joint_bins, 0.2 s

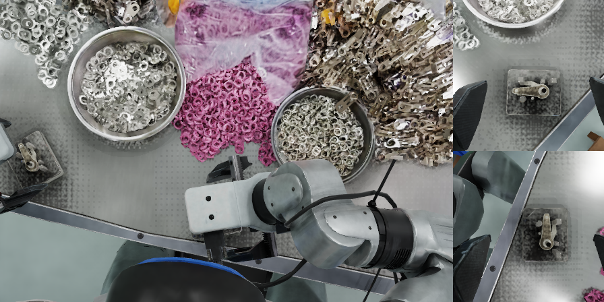R joints -46 -35 49 -51 3 77 67, 145 0 72, -17 51 -84, 96 28 -2, 82. L joints 27 58 36 -26 -20 32 -71, 185 247 69, 40 -52 -75, -79 -61 0, 82. Camera 90 -15 954, 15 2 -99, 13 -99 0

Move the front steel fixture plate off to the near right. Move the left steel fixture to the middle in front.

131 129 134 136 126 117 124 240 127 126 121 133 131 121 131 255
